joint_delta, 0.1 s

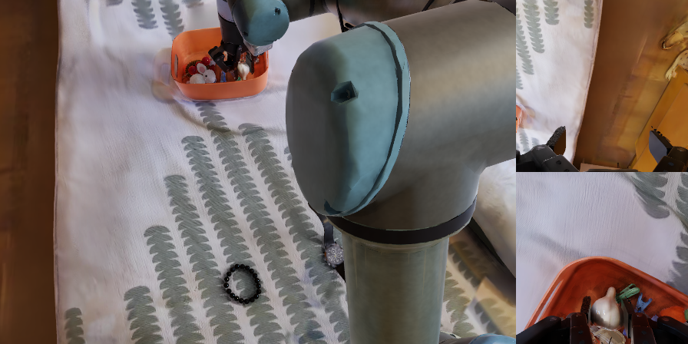R joints 85 -56 86 -121 -90 -14, 686 -191 54, 0 0 -100, -16 99 0, 35. L joints 72 -126 111 -103 -82 -14, 375 321 430, 48 1 -88, 1 100 2, 88. Camera 144 3 760, 39 -17 -91, -39 -92 0

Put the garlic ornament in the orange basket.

R500500500500500500470 L500500500500500500501
